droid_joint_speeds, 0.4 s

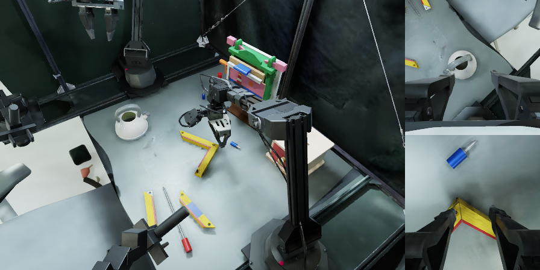R joints -11 26 -3 3 77 -81, 69 -56 56, -10 -18 -98, -33 -92 20, 40. L joints -41 -38 10 -2 89 3, -149 301 362, -33 -34 -88, -71 71 -1, 48. Camera -311 -529 794, 35 55 -76, 84 -55 -1

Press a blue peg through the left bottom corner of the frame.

[-0.02, 0.04, -0.07, -0.08, 0.04, 0.44, 0.40, 0.00, 0.00, 0.00, 0.00, 0.00, 0.00, 0.23]
